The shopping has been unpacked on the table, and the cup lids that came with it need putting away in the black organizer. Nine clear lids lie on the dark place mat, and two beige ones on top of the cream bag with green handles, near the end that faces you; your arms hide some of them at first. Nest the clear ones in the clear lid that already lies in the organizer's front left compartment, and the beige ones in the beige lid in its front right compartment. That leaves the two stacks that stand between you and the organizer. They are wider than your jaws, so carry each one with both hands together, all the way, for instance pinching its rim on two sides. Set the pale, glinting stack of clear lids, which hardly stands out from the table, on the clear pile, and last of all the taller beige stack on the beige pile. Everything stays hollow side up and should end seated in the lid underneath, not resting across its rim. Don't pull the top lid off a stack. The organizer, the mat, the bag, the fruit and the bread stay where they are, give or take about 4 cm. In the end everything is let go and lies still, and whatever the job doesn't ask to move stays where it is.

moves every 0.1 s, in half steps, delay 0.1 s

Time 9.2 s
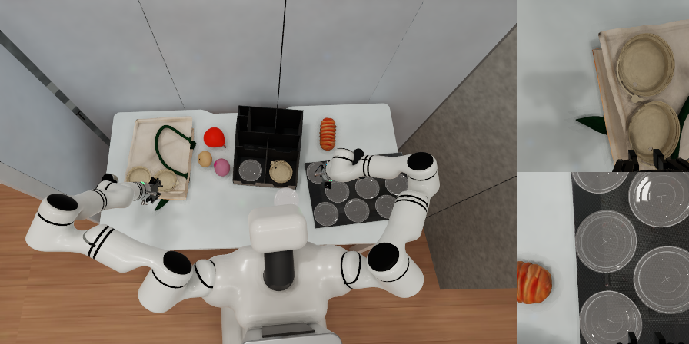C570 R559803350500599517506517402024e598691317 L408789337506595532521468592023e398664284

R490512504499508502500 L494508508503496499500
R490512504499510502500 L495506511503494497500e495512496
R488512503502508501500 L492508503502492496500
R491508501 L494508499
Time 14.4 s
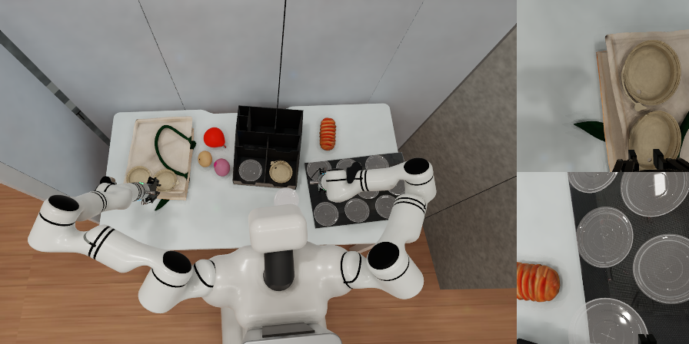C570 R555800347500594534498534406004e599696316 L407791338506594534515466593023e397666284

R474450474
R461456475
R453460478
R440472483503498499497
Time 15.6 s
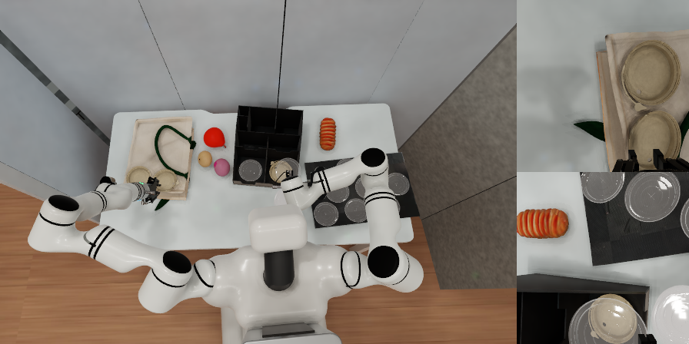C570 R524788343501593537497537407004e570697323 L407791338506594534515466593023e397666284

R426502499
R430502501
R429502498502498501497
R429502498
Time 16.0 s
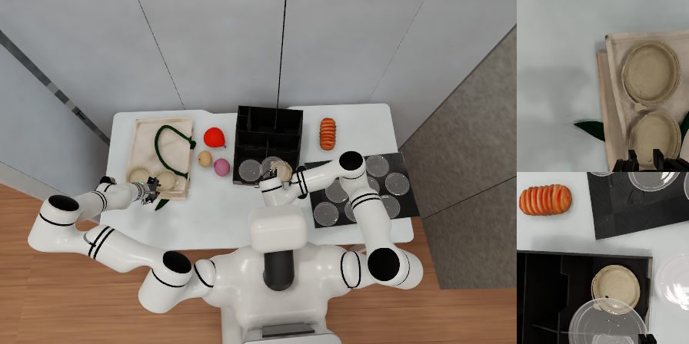C570 R510788344502592539497539408004e557699321 L407791338506594534515466593023e397666284

R431502499
R458502497
R465502496e460488487
R463502500503500499497e458484487
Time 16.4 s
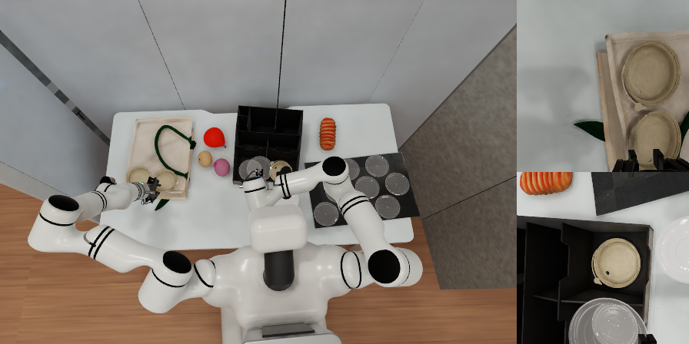C570 R499788345501592539498539408004e547699318 L407791338506594534515466593023e397666284

R461498501
R468500497
R483502499
R486502498
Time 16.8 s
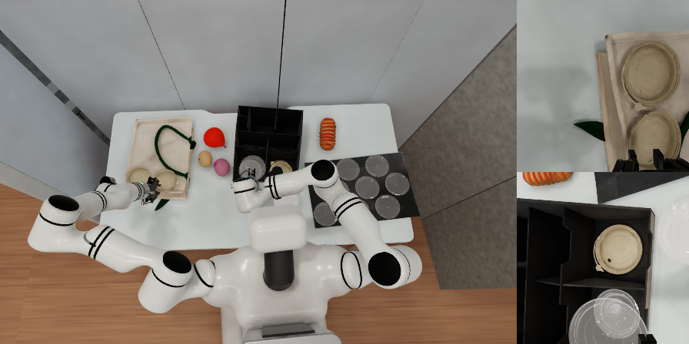C570 R493788345501591540498540409004e541697316 L407791338506594534515466593023e397666284

R486500498
R482500497e479484493
R484502497e477482492
R482498501
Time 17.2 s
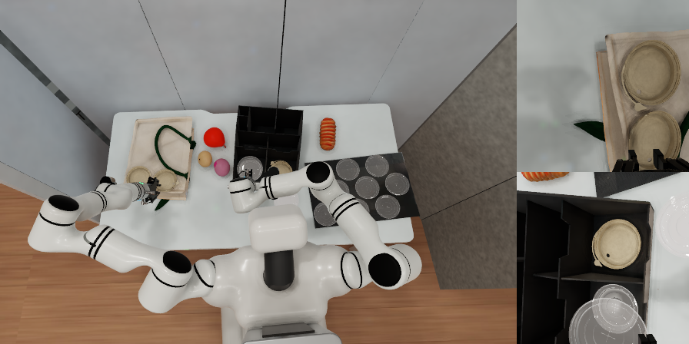C570 R490788345501592540498540408004e538696315 L407791338506594534515466593023e397666284

R484500502
R488502497
R494500498
hold
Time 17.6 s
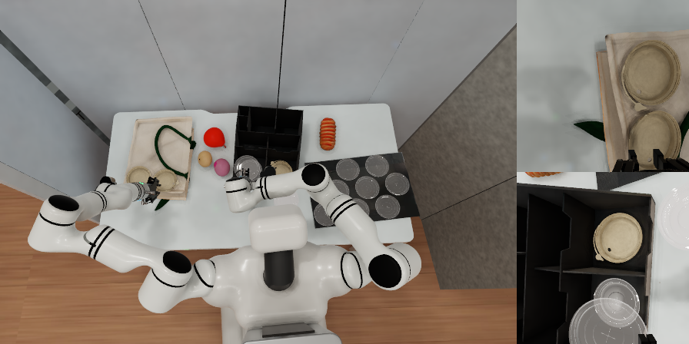C570 R488788345501591540498540409004e535695313 L407791338506594534515466593023e397666284

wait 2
R501518507499498502497
R506536518497498503497
R511550524496498505497
R511554526495498507497
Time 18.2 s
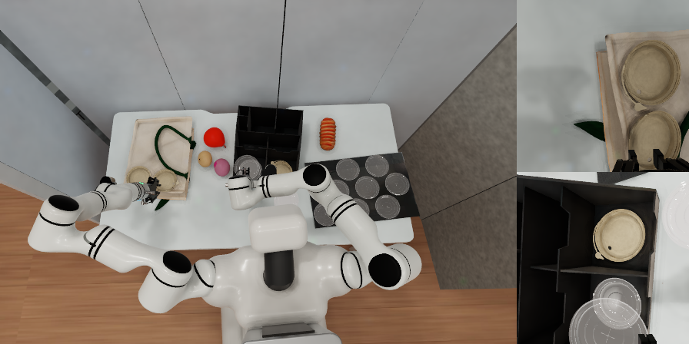C570 R488792348499592539499539408004e537697314 L407791338506594534515466593023e397666284

R512556523493498506497
R510556522493500506497
R508556517
R507554509
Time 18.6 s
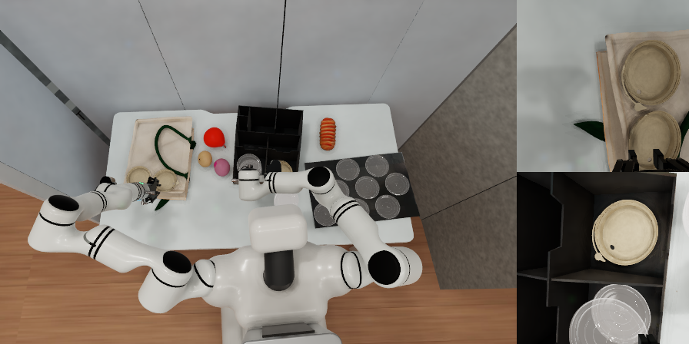C570 R490803354494593536499536407004e540703313 L407791338506594534515466593023e397666284

R502546501497500501497e487518484
R501540498e488514486
R496526498
R499522497
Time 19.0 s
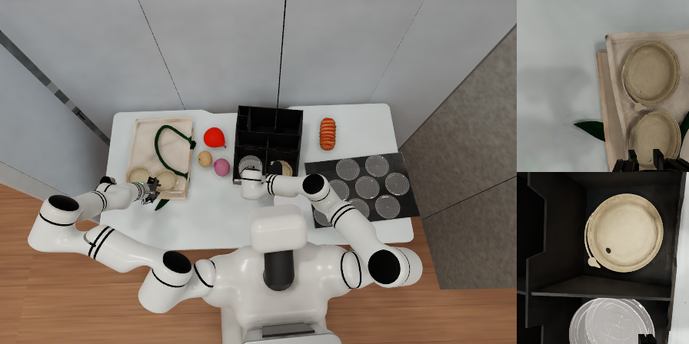C570 R491812355494593535498535406004e538707310 L407791338506594534515466593023e397666284

R497512497500498500514
R494500499499500502510
R496498498500500500507
hold
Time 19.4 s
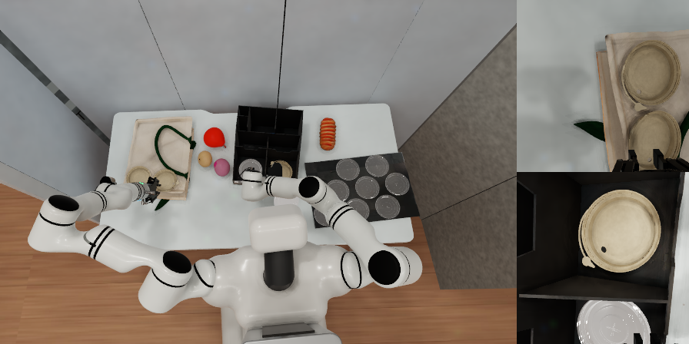C570 R490814355493594535499535406013e536707309 L407791338506594534515466593023e397666284

hold
hold
R501478498
R501456498
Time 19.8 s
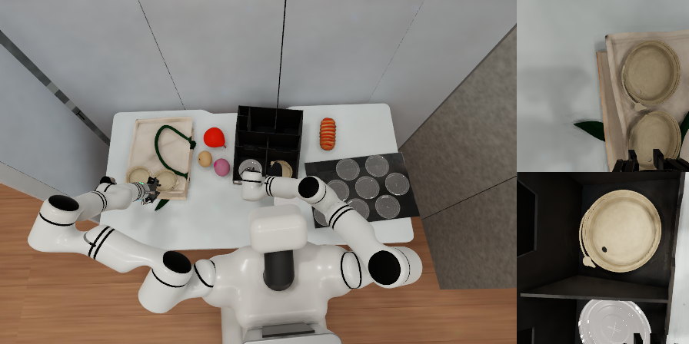C570 R490813354494594534498534406013e536706310 L407791338506594534515466593023e397666284

R501440494502500501510
R500436485502500501510
R504438476501496498506
R509440473
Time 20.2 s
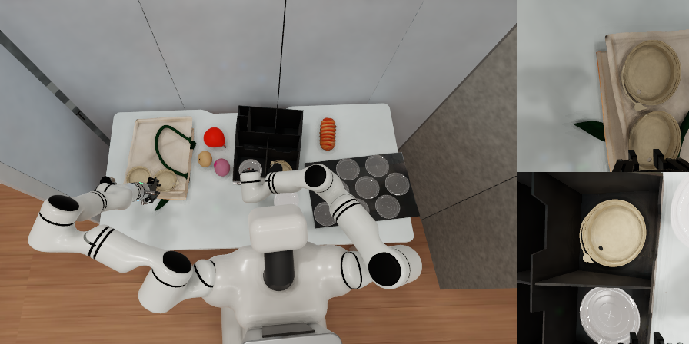C570 R490803349493594534498534406022e540697315 L407791338506594534515466593023e397666284

R526454470501492498500
R541466470501486498500e549470527
R558484477499484497500e560484528
R562498481497484497500
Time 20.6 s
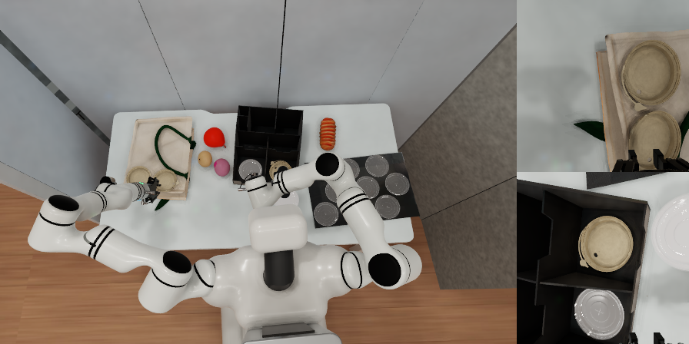C570 R495795341492594533506533406022e546690320 L407791338506594534515466593023e397666284

R568506483497484497500
R566506482497484497500
R567508481497484497500
R565508480498484499500
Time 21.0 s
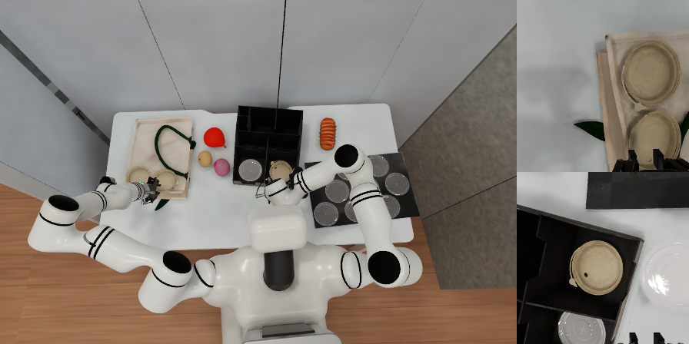C570 R508796337490595530519531407022e558688324 L407791338506594534515466593023e397666284

R565508480496484498500
R565508480497484497500
R564508482497484497500
R566510478497484497500
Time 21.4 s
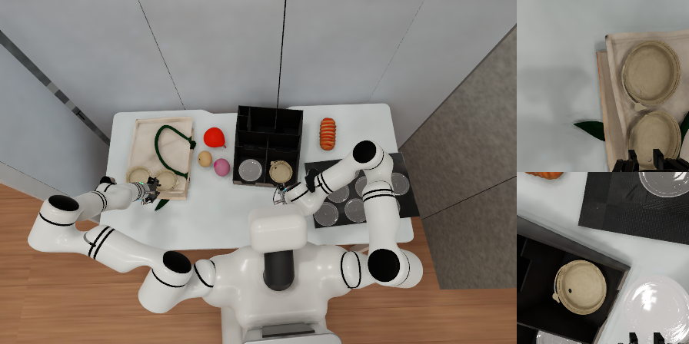C570 R521798332488596526532529410022e569687325 L407791338506594534515466593023e397666284

R567508481497484497500
R566508478497484497500
R565508480497484497500e565498491
R566510478497484497500e565498486
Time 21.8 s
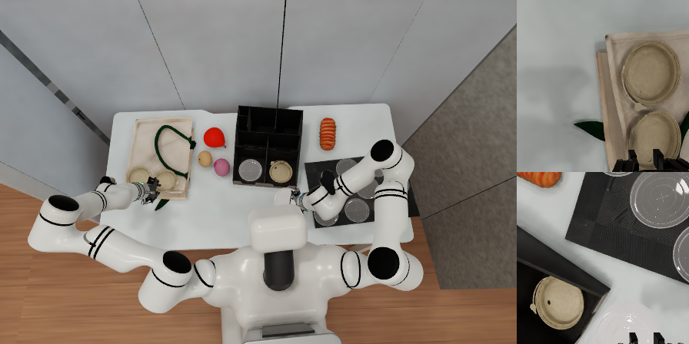C570 R534800327488597523545526414022e580685324 L407791338506594534515466593023e397666284

R568510477496486498500
R567508476496484498500
R566508478497484497500
R566508478497484497500
